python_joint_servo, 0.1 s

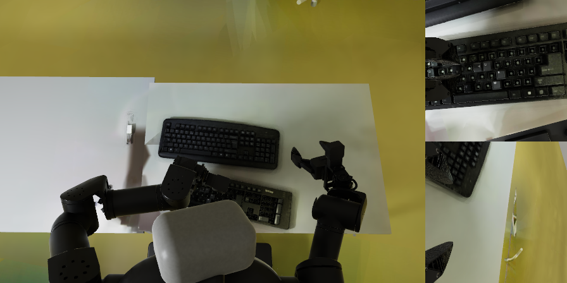R joints 7 -8 -19 -115 11 46 43, 479 -343 121, 77 21 -59, 25 -97 -2, 92. L joints -45 28 -85 -107 -40 62 -82, 339 57 46, -1 0 -100, -94 33 0, 15. Camera 69 -24 1301, 33 1 -94, 1 -100 -1
right.servo_j([0.130, -0.134, -0.340, -2.014, 0.187, 0.805, 0.745])
right.gripper.move(0.092)
left.servo_j([-0.790, 0.483, -1.486, -1.875, -0.702, 1.088, -1.430])
left.gripper.move(0.015)

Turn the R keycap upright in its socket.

left.servo_j([-0.886, 0.580, -1.543, -1.884, -0.639, 0.622, -1.387])
left.gripper.move(0.000)
